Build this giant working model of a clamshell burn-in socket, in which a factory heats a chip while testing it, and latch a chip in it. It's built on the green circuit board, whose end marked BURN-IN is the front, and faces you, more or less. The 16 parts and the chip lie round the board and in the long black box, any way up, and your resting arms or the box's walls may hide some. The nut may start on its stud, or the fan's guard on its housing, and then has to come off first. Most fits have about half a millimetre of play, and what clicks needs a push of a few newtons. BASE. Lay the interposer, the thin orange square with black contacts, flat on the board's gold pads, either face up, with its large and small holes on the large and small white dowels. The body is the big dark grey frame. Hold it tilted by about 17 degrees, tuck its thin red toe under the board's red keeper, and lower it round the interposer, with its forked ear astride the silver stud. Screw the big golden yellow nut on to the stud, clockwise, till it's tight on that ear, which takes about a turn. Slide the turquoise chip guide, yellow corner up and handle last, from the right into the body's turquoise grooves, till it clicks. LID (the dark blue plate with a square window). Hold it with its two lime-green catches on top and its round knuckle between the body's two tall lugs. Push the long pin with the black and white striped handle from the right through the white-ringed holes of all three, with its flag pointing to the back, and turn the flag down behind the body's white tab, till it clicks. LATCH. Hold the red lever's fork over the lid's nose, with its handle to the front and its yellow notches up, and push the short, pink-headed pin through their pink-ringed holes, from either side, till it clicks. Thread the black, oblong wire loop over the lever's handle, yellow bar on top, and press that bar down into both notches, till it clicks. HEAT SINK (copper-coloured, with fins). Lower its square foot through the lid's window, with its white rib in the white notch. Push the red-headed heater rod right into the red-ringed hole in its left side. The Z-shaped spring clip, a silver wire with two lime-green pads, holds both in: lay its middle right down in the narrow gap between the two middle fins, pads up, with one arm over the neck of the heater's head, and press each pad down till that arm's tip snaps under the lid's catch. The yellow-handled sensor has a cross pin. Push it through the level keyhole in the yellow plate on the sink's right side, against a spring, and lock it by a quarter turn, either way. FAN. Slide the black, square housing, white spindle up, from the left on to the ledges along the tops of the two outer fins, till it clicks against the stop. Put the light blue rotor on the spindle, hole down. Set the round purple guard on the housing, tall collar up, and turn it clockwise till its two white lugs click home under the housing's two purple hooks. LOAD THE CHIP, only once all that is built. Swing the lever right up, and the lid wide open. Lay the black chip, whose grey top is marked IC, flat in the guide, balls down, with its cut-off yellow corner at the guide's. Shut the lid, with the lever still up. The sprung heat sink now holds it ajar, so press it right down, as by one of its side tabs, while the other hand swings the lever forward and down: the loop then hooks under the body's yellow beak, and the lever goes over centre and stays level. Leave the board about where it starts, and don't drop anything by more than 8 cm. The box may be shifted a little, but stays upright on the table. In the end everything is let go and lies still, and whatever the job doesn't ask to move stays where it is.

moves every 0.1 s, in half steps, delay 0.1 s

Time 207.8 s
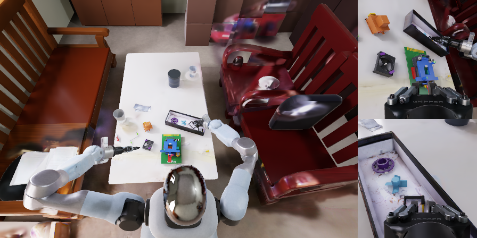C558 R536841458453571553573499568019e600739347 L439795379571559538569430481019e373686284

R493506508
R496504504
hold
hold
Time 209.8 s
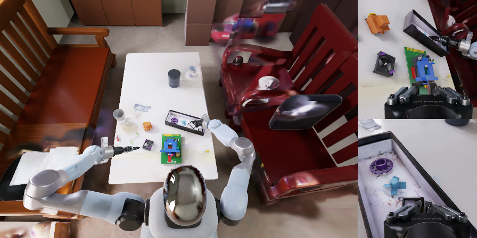C558 R535843460452570553574499568007e597740348 L439795379571559538569430481019e373686285

R500500500500500500493
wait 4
R500470500 L514498499508512505540
R500440498 L528496496516522507540
R496442504 L526494498514518505540
R488442499 L526496496514518505533
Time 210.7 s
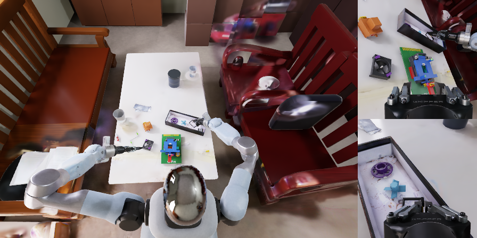C558 R536836460453571553574498567007e600736347 L442794378572559536569434470054e373686286

R490436493 L531496494517524507522
R494440502 L526496496512518505511
R484452479506486496493e529484484 L526496496514520505500
R480458452511474493493e542482475 L533496494519526509500
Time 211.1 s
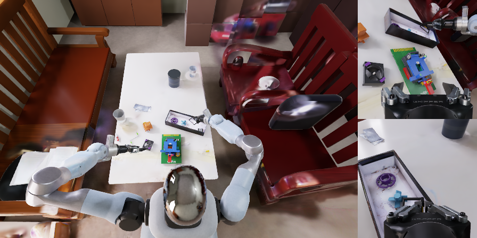C558 R534825458452571552571496570007e606730346 L448793377575559531566442451081e373687288

R483468465506482498493 L524496496512516505500
R475478458508480497493 L526496496512518505500e499506508
R474482442513470491493 L533498494519526509500
R473480430513464491493 L540492495521530510500
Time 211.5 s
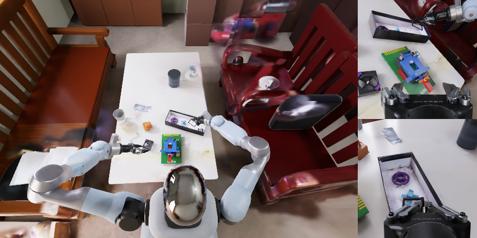C558 R532821450448570549560489579007e611727342 L453792376575560527561451437081e374686290

R469476431513464491493 L543492491521530510500
R471478432513466491493 L541494493521530510500
R469478429513466491493e528490476 L541494493521530510500
R471478430513464491493e526494476 L541494493521530510500
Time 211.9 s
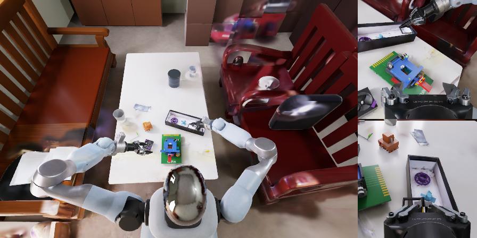C558 R527816435441570541534476591007e617722338 L462790375576562519546470417081e377684296

R469476431513466493493 L541494493521530510500
R469474433513466493493 L539496493521530510500
R469476429513464491493 L538494495521530510500e512496525
R473478430515464491493 L540494495519530509500e512496525
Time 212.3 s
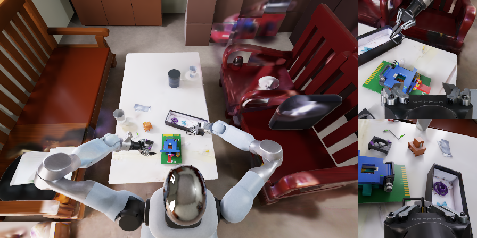C558 R522812423437570533513467594007e621719334 L469789373575565514530485406081e380681301

R473478430513466491493e517492481 L542492495521530510500
R473478430513466491493e515494483 L540494495521530510500
R469474431513466493493 L541494493521530510500
R469476429513464493493 L539494493521530510500
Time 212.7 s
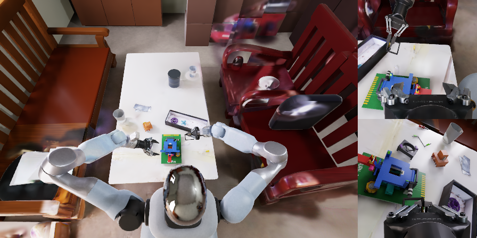C558 R517808407435573523484457589007e624716331 L477788372572569508507504400081e384678307

R473478430513464491493 L541494493521532510500
R473478430513466491493 L540494495521530510500
R473476432513466491493e509496491 L541494493521530510500e520490522
R473478430513464491493e507500490 L541494491521530510500e520490522
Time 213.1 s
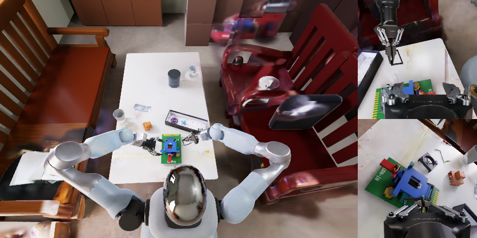C558 R512804394436576514459452577007e625713330 L485787371567574503484519403081e390674312

R471476432515466493493 L541492493521530508500
R471476430515466491493 L541492493521532510500
R471476428513464491493 L540494495521530510500
R475480432511466493493 L538494495519528507500
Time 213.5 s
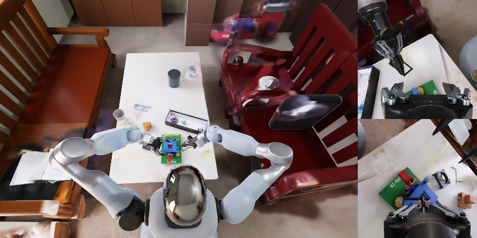C558 R507800380439579506439448560007e626711329 L492786369562578501461532414081e395670316

R480484444511472493493 L531494494516524507500
R483486455508478495493e498502502 L524496496514518505500
R488492471504486496493e500508502 L516496497508510503500
R490492477504490498493 L512496497506508502500
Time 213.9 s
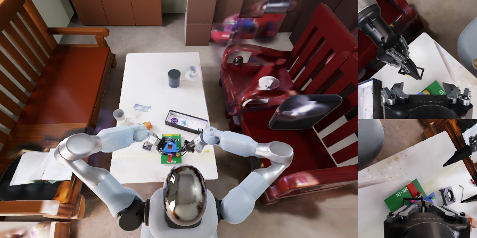C558 R504798372442581502429448548007e625709330 L497785368559580501450538422081e399668319

R492492477504488498493 L514496499508510503500
R490492477504488498493 L514496499508510503500
R491492483504490498493 L512496499506508502500
R491492483502492498493 L510496501506506502500
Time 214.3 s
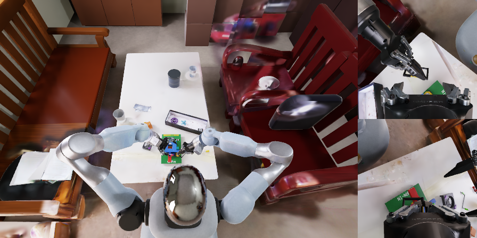C558 R503797368443582500425448542007e625709330 L499785368558582501444540427081e401667320

R493492487502492498493 L508496501504506502500e500504502
R493494487504492498493 L508498501504506500500e498504502
R495494488504492498493 L508498503504504500500
R493494487502494498493 L506500502504504502500
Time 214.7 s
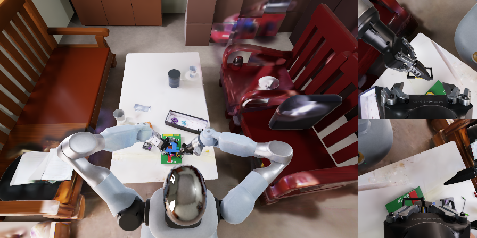C558 R502796366444583499423449537007e624708331 L500785368557582501441541431081e402667321

R495494492 L504500500
R496496496
hold
L502498502
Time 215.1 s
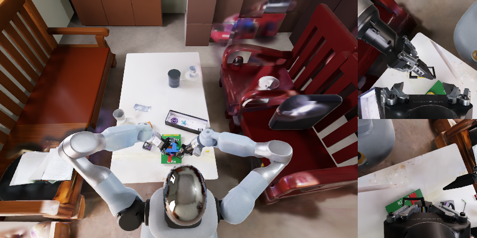C558 R502796364445583498422449535007e624708331 L501785368556583501439542432081e403666322

L502498502
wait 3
L510516499
L518530497
L519536491
L517530493
L514524495
